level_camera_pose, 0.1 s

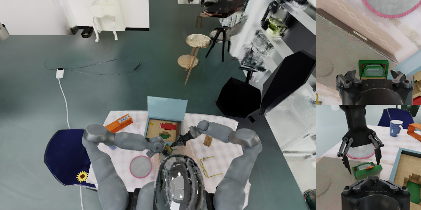R 116 1170 546, -79 56 -25, -29 0 96, 0. L 77 1195 513, 28 93 23, -63 -1 78, 89. Camera 1258, 1 78 63, 100 -1 0
R529793387421556475471500596000 L519799378528593523437499578089

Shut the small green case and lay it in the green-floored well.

R529793387421556475470500596000 L519799378529593523437500578050
